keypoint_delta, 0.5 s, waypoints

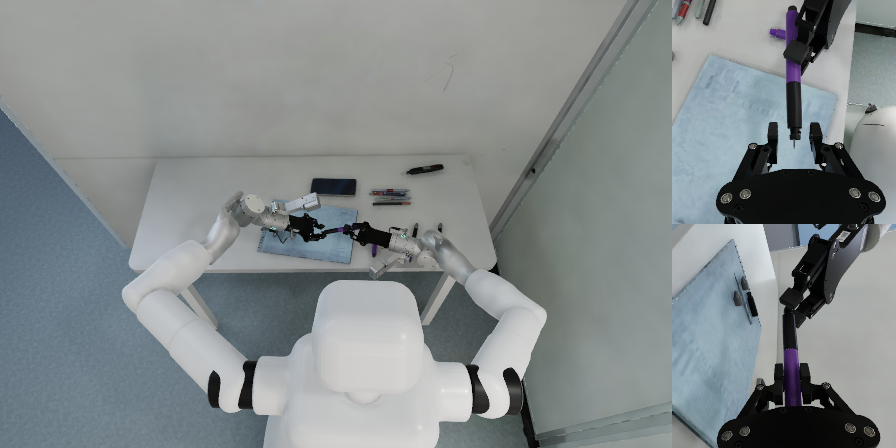R 47 1072 666, -94 6 33, -2 -99 14, 14. L -38 1063 655, 75 64 16, 21 0 -98, 27. Camera 1179, 1 84 54, 100 -1 0

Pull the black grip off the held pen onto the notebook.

R500500500499487501500514498 L529504506493503526504503472
